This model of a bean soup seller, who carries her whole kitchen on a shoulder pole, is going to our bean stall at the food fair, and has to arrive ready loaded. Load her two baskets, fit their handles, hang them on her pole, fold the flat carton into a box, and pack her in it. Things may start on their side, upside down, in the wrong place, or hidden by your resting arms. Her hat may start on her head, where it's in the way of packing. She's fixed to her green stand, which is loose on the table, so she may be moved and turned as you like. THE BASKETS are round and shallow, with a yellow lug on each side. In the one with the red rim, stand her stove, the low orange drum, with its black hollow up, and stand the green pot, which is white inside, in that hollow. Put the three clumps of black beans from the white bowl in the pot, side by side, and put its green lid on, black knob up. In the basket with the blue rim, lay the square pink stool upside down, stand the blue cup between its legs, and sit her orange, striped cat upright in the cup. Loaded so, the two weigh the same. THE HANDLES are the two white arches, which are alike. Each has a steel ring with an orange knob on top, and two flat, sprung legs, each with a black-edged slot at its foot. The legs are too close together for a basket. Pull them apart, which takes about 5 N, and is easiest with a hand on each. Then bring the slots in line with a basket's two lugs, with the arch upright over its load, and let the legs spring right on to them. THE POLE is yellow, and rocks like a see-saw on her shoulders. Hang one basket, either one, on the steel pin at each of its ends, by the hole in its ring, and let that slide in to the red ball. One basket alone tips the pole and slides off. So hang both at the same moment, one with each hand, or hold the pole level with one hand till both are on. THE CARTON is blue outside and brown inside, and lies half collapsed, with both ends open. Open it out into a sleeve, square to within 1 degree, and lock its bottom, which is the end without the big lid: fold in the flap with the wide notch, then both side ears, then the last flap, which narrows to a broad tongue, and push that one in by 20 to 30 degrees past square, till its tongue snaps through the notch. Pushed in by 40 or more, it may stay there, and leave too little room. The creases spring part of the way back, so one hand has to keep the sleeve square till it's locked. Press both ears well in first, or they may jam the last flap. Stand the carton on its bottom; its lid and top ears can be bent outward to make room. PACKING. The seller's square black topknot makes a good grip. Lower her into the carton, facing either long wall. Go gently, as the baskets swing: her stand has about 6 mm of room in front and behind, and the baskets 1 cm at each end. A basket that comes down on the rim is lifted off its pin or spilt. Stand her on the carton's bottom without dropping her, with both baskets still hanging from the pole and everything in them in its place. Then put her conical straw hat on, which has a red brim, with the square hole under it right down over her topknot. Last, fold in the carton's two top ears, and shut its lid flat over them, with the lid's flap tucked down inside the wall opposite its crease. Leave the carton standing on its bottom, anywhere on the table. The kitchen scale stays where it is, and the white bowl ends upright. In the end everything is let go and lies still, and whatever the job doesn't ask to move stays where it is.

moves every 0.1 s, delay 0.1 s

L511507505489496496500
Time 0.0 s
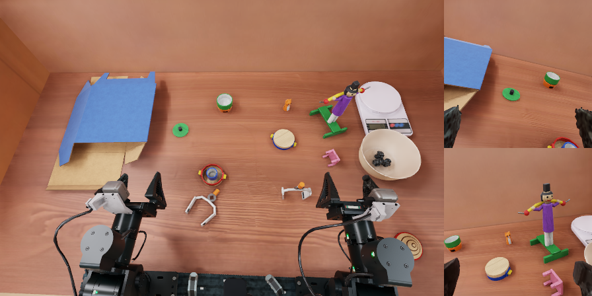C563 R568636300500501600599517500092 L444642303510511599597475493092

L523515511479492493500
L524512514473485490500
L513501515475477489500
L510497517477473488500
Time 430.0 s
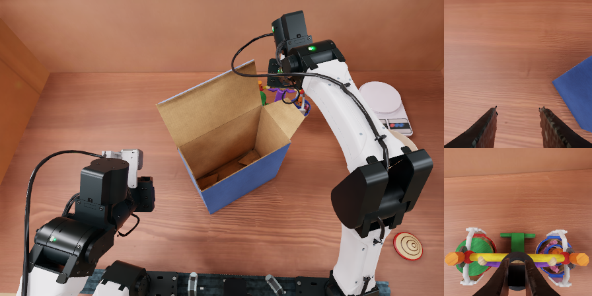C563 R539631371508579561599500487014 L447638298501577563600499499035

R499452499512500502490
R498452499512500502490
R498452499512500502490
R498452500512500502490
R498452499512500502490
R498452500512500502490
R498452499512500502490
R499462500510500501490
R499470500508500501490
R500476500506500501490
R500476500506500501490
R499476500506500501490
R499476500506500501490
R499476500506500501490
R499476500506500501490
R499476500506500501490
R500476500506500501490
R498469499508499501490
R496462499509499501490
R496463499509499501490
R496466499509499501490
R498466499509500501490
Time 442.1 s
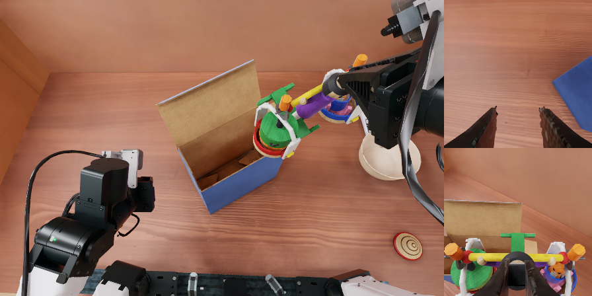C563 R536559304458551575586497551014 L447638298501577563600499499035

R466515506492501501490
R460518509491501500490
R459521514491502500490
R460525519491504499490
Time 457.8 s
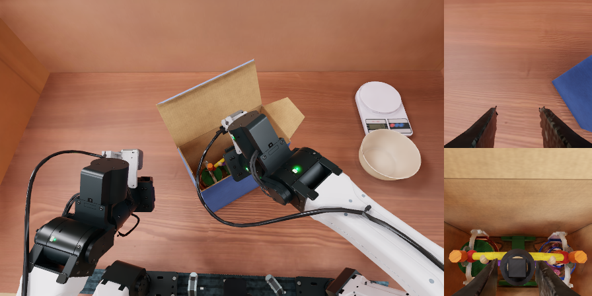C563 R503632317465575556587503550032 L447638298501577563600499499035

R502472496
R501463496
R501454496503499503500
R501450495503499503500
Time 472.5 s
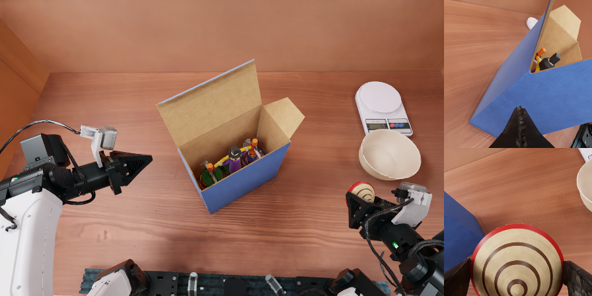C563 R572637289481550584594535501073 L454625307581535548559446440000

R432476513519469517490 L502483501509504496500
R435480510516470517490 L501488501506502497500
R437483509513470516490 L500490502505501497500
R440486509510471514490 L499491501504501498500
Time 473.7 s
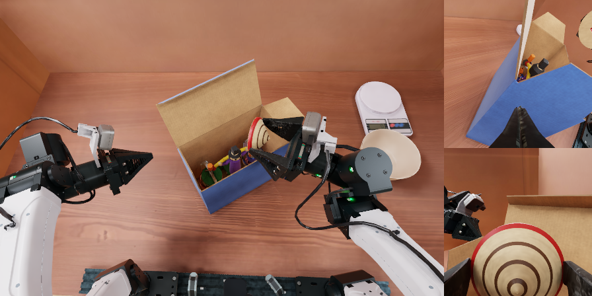C563 R514605311409485538537509593073 L455623307583530547555450433000

R482493503504493500490 L499491502504500498500
R497502498502497499490 L499492502503500498500
R498503498 L500492501503500497500
R498503498 L500492501503500497500
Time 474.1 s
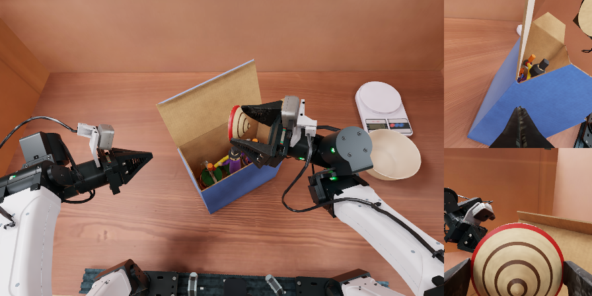C563 R504600314405482526525503597073 L454622307583530547555451433000

R498503498 L500492500502500497500
R499503499 L501493499501501497500
R499504499 L501493499502501497500
R499504499 L500492500502500497500
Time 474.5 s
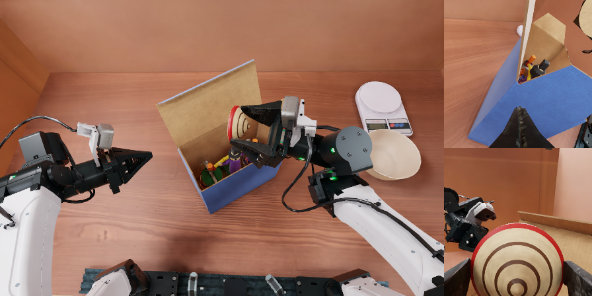C563 R504600314405482525525503597073 L454622307583530547555451433000

R499504499 L500492501503500498500
R499504499 L500492500503500498500
R499504499 L500493500502501497500
R499504500 L500493499502501497500
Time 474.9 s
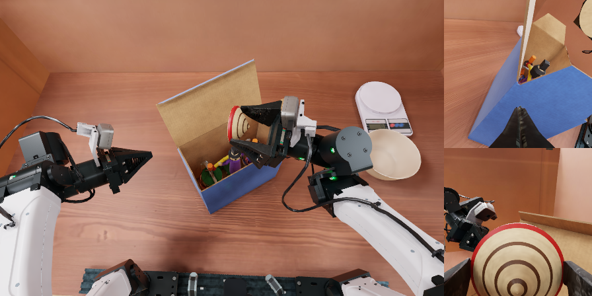C563 R504600314405482525525502597073 L454622307583530547556451433000

R499503500 L500493500502501497500
R500503500 L500492501503500498500
R500502499 L500492501503500498500
R500502499 L500492501503500498500
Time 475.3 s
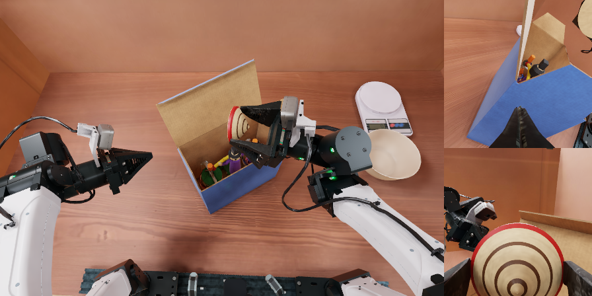C563 R504600314405482524524502597073 L454622307583530547555451433000

R500502500 L500493500502500497500
R500502500 L500493500502501497500
R500502500 L501493500502501497500
R500502500 L500493500502501498500
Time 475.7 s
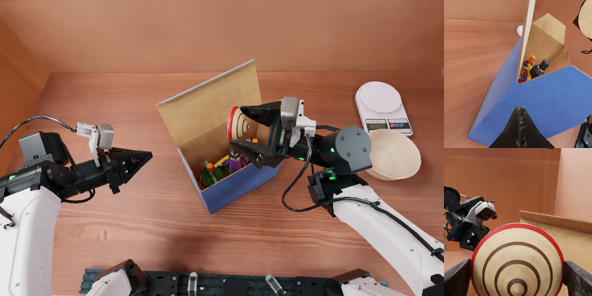C563 R504600314405482524524502597073 L454622307583530547555451433000

R500502500 L500493500502500498500
R500502500 L500492501503500498500
L500492501503500498500
L500493500502501498500
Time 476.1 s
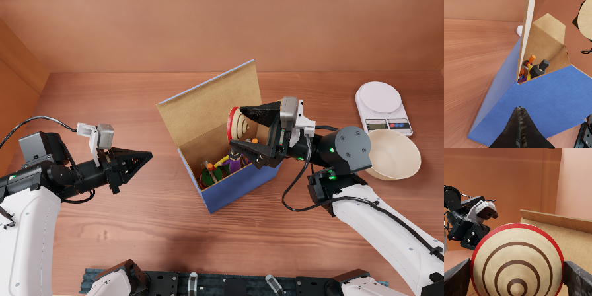C563 R504600314404482524524502597073 L454622307583530547555451433000

L500493499502501497500
L500493500503501498500
L499492502503500498500
L500492502503500498500
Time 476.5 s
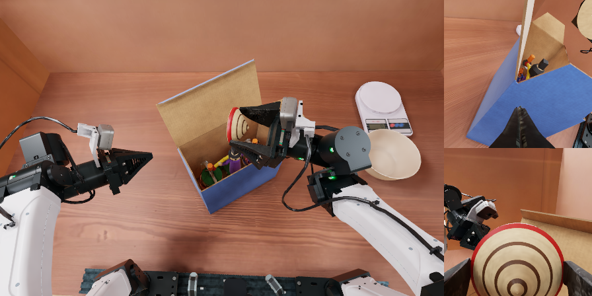C563 R504600314404482523523501597073 L455622307583530547555450433000

R501505499493507493490 L500492501503500498500
R501509498486513485490 L500493500502500497500
R503499493489517482490 L500493500502501497500
R504483494498519481490 L501493500502501497500
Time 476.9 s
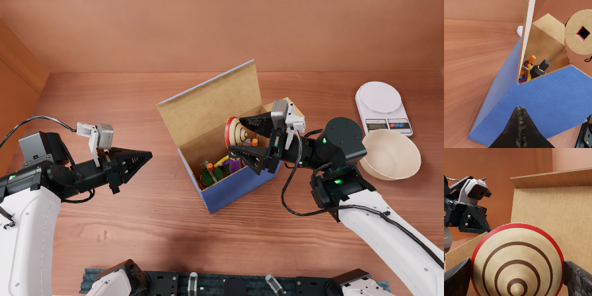C563 R503609313405501530530522593073 L454622307583530547555451433000

R505486499498521479490 L500493500502500497500
R506495503495522478490 L500493500502500498500
R507499506493523477490 L500493500502500498500
R509500506491523477490 L500493500502500498500
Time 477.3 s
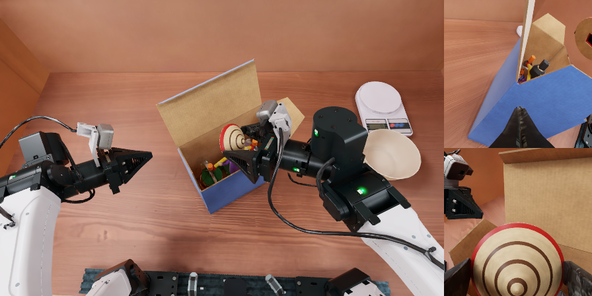C563 R503608309414530541549526583073 L454622307583529547555451433000

R509500507490524476490 L500493500502500498500
R509505508488524476490 L500493500502500498500
R509507509486525476490 L500493500502501498500
R510507508485526477490 L500493500502501498500
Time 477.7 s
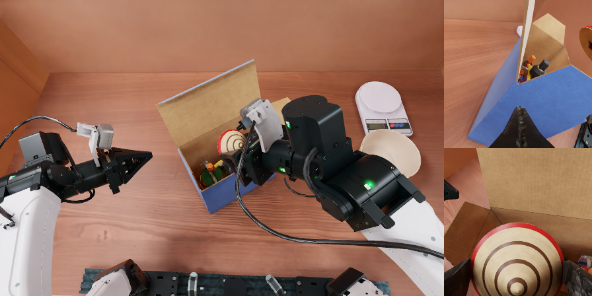C563 R503610307435560546569523568073 L454622307583529547555451433000

R510505507485526477490 L500493500502500498500
R510504506486526478490 L500493501503500498500
R509505505486526478490 L500493501503500498500
R508508503487525478490 L500493500
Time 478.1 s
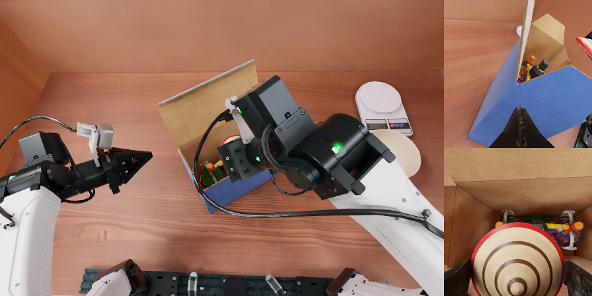C563 R505613306465585539587514548073 L454622307583529547555451433000

R505513504492520485490 L500494500
R503517505498514492490 L500494499
R506514502500510495490 L500494499
R506512500500506496490 L500494500
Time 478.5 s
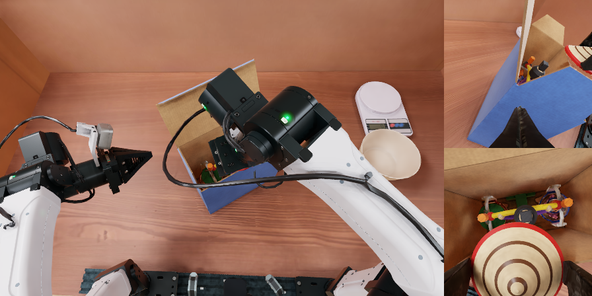C563 R505617307484593533595505532073 L454622307583529547555451433000

R506511498500504496490 L500494500
R505509498500503496490 L500494500
R505507498500503497490 L500494499
R505506498500502497490 L500495499
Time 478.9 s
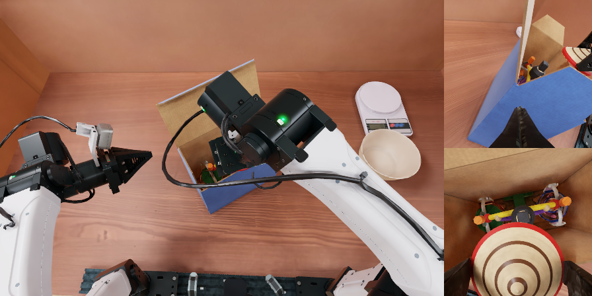C563 R505618307485593533595504530073 L454622307583529547555451433000

R505506498500502497490 L500494500
R505506498500502497490 L501494500
R505506498500502497490 L501494499
R505506498500502497490 L501495499
R505506498500502497490 L501495499
R504504498500502498490 L501495499
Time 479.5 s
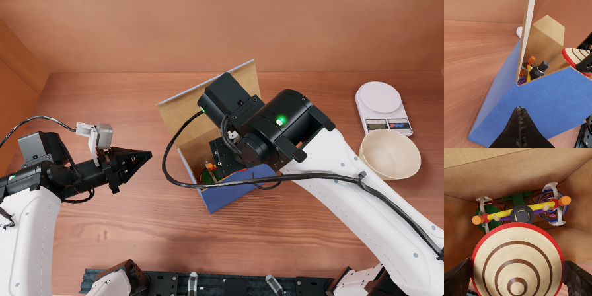C563 R505619307487593533596504529073 L454622307583529547555451433000

R503502498 L501495499
R502500499 L501495499
R502499499 L501495499
R501498499 L500497500
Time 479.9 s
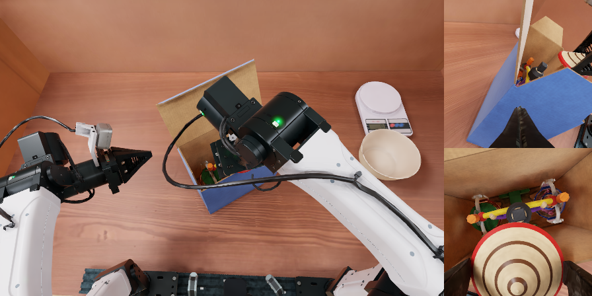C563 R506620307488594533596502528073 L455621307584528547555451432000

R501498499
R501498499
R501498499
R501498499
R501498498
R501498499
R501497499
R501497499
R501497499
R501497499
R501497499
R499500509
R496503520
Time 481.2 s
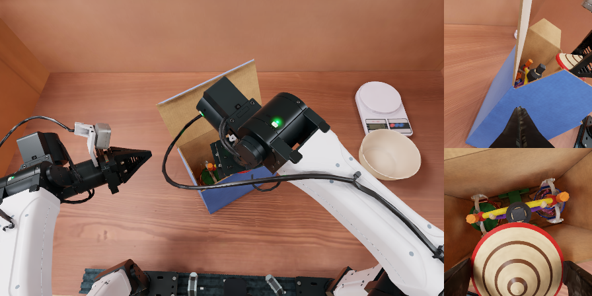C563 R506620307489594533596502528073 L455621307584527547554451432000

R494507526
R492512530
R494514524
R495513519499499499490
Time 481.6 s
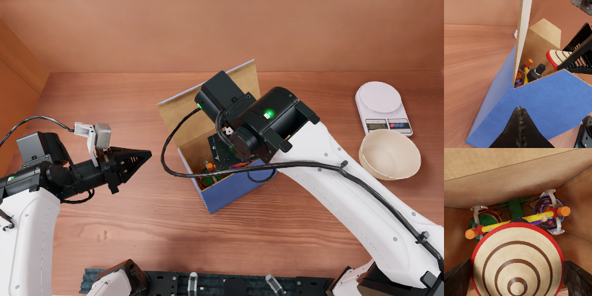C563 R504622312489593534596502527073 L455621307584527547554451432000

R497512513
R498514511
R500515509
R502516507497500498490
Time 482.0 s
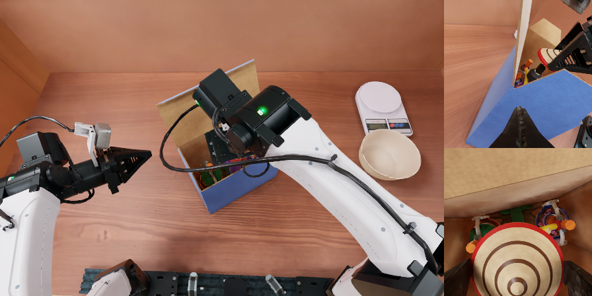C563 R502624315487593536596502528073 L455621307584527547554451432000

R503514507497500498490
R503512506497500498490
R503511506497500498490
R503511506497500498490
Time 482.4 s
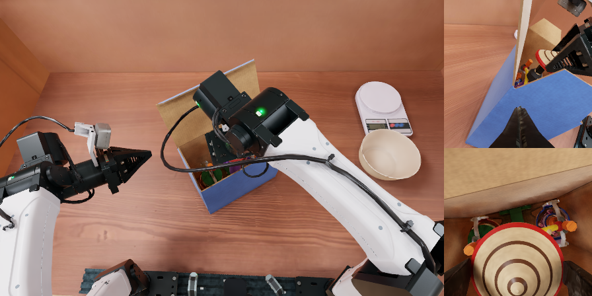C563 R502625316488593536596502528073 L455621307584527547554451432000

R503511506497500498490
R503511506497500498490
R502511506497500498490
R502511505497500498490
R501509504
R501506503
R501506503
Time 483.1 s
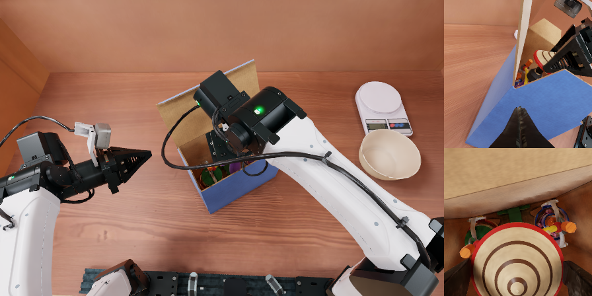C563 R503626317489593535596501527073 L455621307584527547554451432000

R501506503
R501506503
R501506503
R501506503
R500505502
R499503500
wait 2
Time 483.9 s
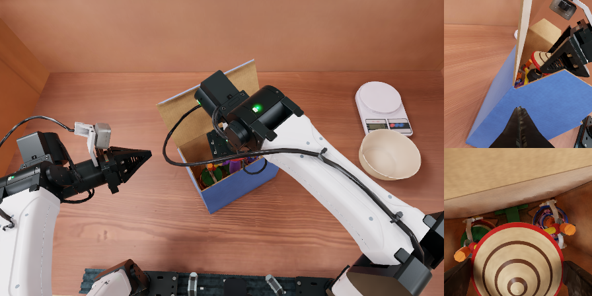C563 R503628317490594534596501527073 L455621307584527547554451432000

hold
R499503499
R499507499
R500509499500497501490
R501508499500495501490
R501506497500500500490
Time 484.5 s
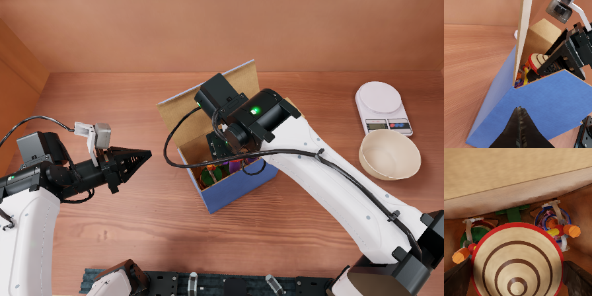C563 R503631318489594533596501529073 L455621307584527547554451432000

R500502496500506501490
R500501498501503501490
R501503499501498501490
R501504498501498501490
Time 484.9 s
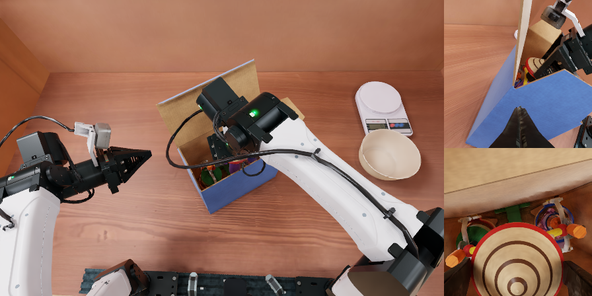C563 R503633318489594532596502528073 L455621307584527547554451432000

R499502496502499501490
R499501496
R499502496
R500502497
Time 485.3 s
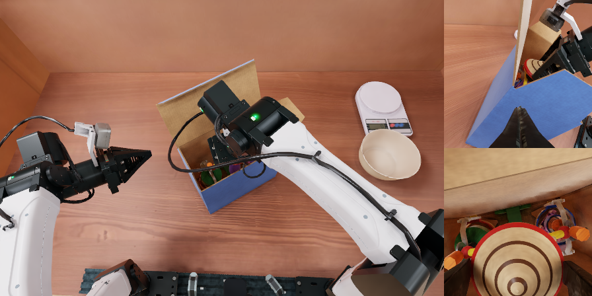C563 R503634318488594533596502529073 L455621307584527547554451432000

R500502497
R500502497
R500502497
R500502497
R500503496
R500503497
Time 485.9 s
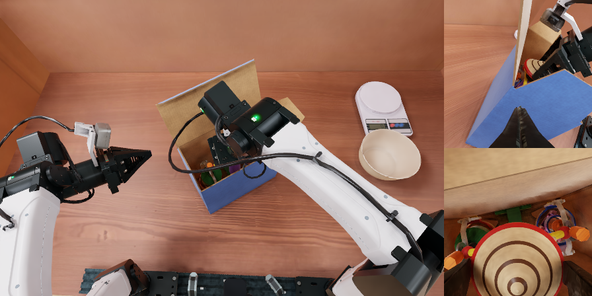C563 R503634318488593534596502529073 L455620307584527547554451432000

R501502497
R501502498
R501502498499501499514
R501502498499501499506
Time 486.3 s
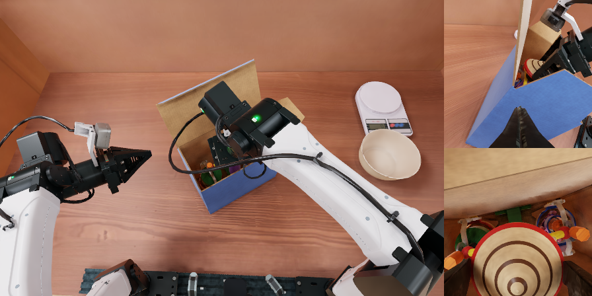C563 R503634318488593534596502529075 L455620307584527547554451432000

R500502498
R500502498
R500502498
R500502498
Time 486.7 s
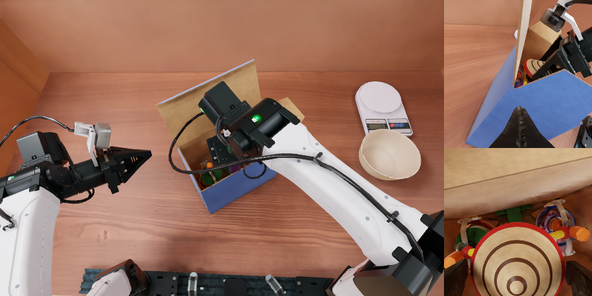C563 R503634318488593534596502529079 L455620307584527547554451432000

R500502498
R499503499
R497503501
R497494501
R498483501
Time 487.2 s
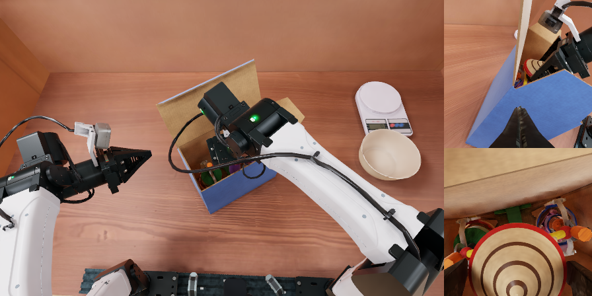C563 R503636317489594532596502528079 L455620307584527547554451432000

R496459503
R495441506504500503500
R494453507505500504500
R494473508505500504500
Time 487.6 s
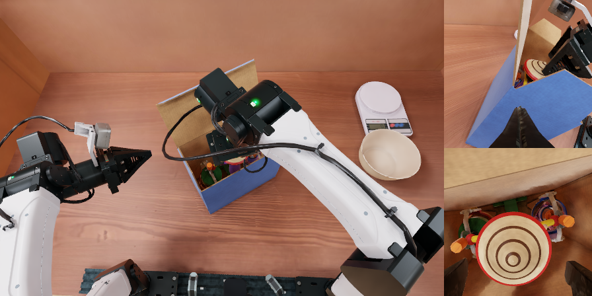C563 R504626316491595530596500528079 L455620307584527547554451432000

R497491504
R497494503
R498492503
R498491503503500502500
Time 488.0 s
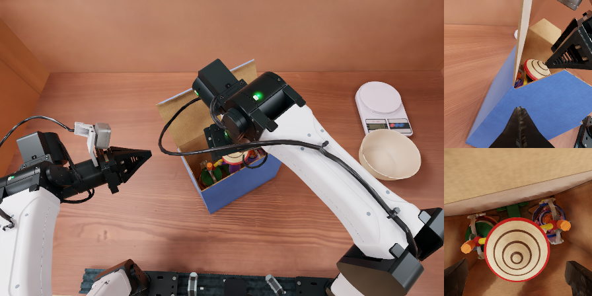C563 R503624317490595531596501528079 L455620307584527547554451432000

R498491503503500502500
R498491503503500502500
R498491503
R498491503
R498491503
R498492503
R499494502
R500495502
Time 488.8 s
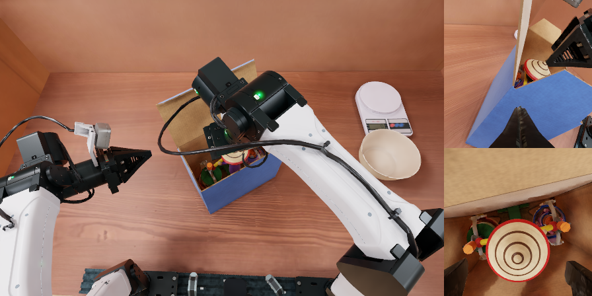C563 R503623318489594532596501528079 L455620307584527547554451432000

R500495502
R500495502
R499495501
R499495501
R500495501
R500495502
R500495501
R500495501
R500496501
R500496501
R500495501
R525490492500493508500 L508499492503495509500
R549484483499485516500 L516498485506490518500
R569479478502478521500 L524501475504485523500
R568473479509472526500 L523510475499480523500
